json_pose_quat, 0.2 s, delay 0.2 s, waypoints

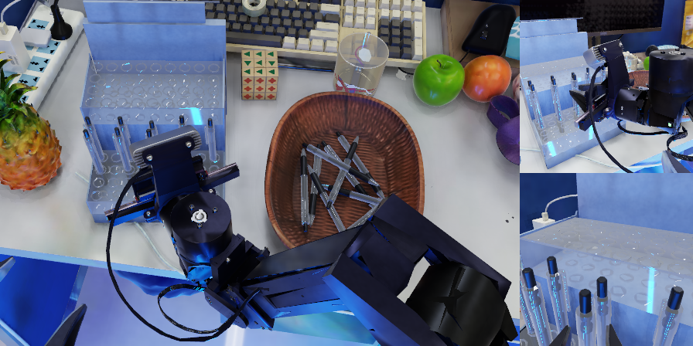R 433 96 116, 91 40 -7, 40 -92 0, 21. L 216 185 185, 83 -55 -2, -55 -83 -1, 88. Camera -3 -1 724, 55 -5 -83, -4 -100 4
{"right": {"position": [0.433, 0.096, 0.116], "rotation": [0.141, -0.714, -0.150, -0.669], "gripper": 0.021}, "left": {"position": [0.216, 0.185, 0.185], "rotation": [0.201, 0.682, -0.208, 0.671], "gripper": 0.088}}

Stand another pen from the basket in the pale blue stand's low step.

{"right": {"position": [0.422, 0.087, 0.117], "rotation": [0.148, -0.712, -0.149, -0.670]}, "left": {"position": [0.216, 0.185, 0.186]}}
